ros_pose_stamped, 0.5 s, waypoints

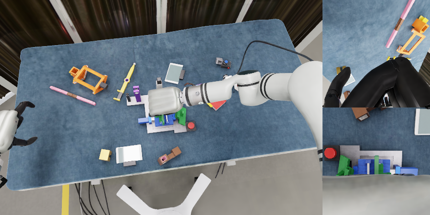R 381 -27 80, -23 0 -97, 1 100 0, 5, tips -14 100 99, -34 109 130, -30 86 77, -42 86 60, -61 81 54. L 371 358 180, 31 -46 -83, 91 -9 40, 85, tips 16 77 130, 33 148 143, 31 83 84, 45 84 67, 61 81 58. Camera 147 10 760, 35 -5 -93, -14 -99 0
right_pose: {position: {x: 0.3809, y: -0.0273, z: 0.0798}, orientation: {x: -0.005, y: -0.993, z: -0.001, w: 0.117}}
right_gripper: {position: 0.0049}
right_thumb: {thumb_x: -0.0141, thumb_y: 0.1001, thumb_z: 0.0995}
right_index: {index_x: -0.0337, index_y: 0.1089, index_z: 0.1302}
right_middle: {middle_x: -0.0301, middle_y: 0.0863, middle_z: 0.0774}
right_ring: {ring_x: -0.0421, ring_y: 0.0856, ring_z: 0.0599}
right_little: {little_x: -0.0610, little_y: 0.0806, little_z: 0.0539}
left_pose: {position: {x: 0.3706, y: 0.3581, z: 0.1796}, orientation: {x: 0.738, y: 0.608, z: -0.027, w: 0.292}}
left_gripper: {position: 0.0846}
left_thumb: {thumb_x: 0.0156, thumb_y: 0.0772, thumb_z: 0.1305}
left_index: {index_x: 0.0327, index_y: 0.1483, index_z: 0.1432}
left_middle: {middle_x: 0.0308, middle_y: 0.0832, middle_z: 0.0837}
left_ring: {ring_x: 0.0445, ring_y: 0.0839, ring_z: 0.0675}
left_little: {little_x: 0.0609, little_y: 0.0808, little_z: 0.0577}

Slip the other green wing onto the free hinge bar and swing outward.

right_pose: {position: {x: 0.3814, y: -0.0266, z: 0.0793}, orientation: {x: -0.004, y: -0.993, z: -0.003, w: 0.117}}
right_gripper: {position: 0.0000}
right_thumb: {thumb_x: -0.0143, thumb_y: 0.1000, thumb_z: 0.1000}
left_pose: {position: {x: 0.3706, y: 0.3581, z: 0.1797}, orientation: {x: 0.738, y: 0.607, z: -0.027, w: 0.292}}
left_gripper: {position: 0.0906}
left_thumb: {thumb_x: 0.0156, thumb_y: 0.0775, thumb_z: 0.1303}
left_index: {index_x: 0.0328, index_y: 0.1476, index_z: 0.1433}
